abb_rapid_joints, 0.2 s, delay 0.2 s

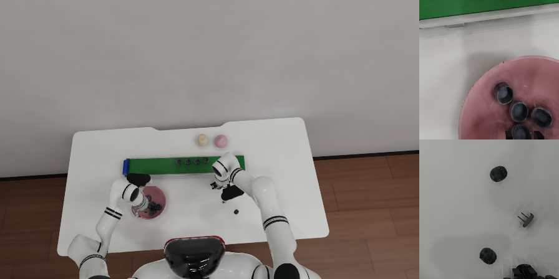R joints 72 111 -153 -30 86 59 202, 378 -104 19, 2 1 -100, -29 96 0, 13. L joints -29 -106 107 78 -39 -92 -19, 287 219 43, -5 -4 -100, -19 -98 5, 32. Camera 65 -43 1296, 40 -2 -92, -8 -100 -1
T_ROB_R: MoveAbsJ [72.5,111.0,-153.3,-30.2,86.5,59.1,202.4], vmax, fine, tool0;
T_ROB_R: g_MoveTo 13.1;
T_ROB_L: MoveAbsJ [-28.6,-106.3,106.8,78.0,-38.7,-91.7,-18.6], vmax, fine, tool0;
T_ROB_L: g_MoveTo 32.2;

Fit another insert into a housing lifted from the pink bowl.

T_ROB_R: MoveAbsJ [72.5,111.8,-153.2,-29.1,86.5,59.0,202.5], vmax, fine, tool0;
T_ROB_R: g_MoveTo 0.0;
T_ROB_L: MoveAbsJ [-28.7,-107.2,107.5,75.1,-38.1,-89.4,-17.7], vmax, fine, tool0;
T_ROB_L: g_MoveTo 16.7;
